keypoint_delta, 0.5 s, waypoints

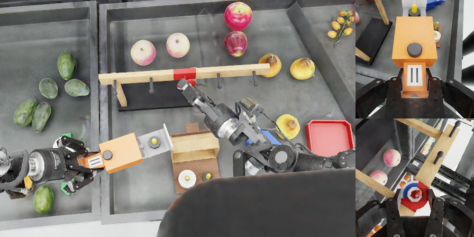R 26 821 375, -57 26 78, -50 -86 -8, 51. L -208 851 177, 60 77 22, 33 0 -94, 39. Camera 1053, 0 94 33, 100 0 0

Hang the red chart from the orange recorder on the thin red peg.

R498498503498496501503503501 L500500500487500537513500464
